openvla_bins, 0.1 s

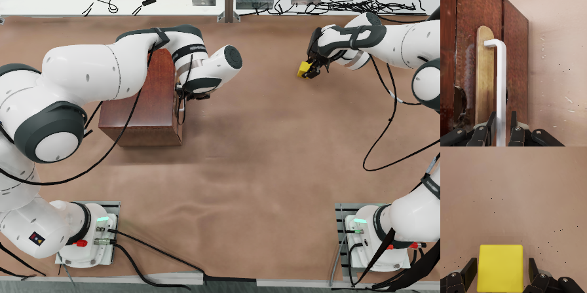R 385 -346 1181, -34 19 92, 32 -90 30, 70. L -134 -190 1016, -48 13 87, 87 15 47, 23. Camera 1042, -2 -33 -95

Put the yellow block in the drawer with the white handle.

128 128 128 128 128 127 80 128 128 128 128 128 128 67
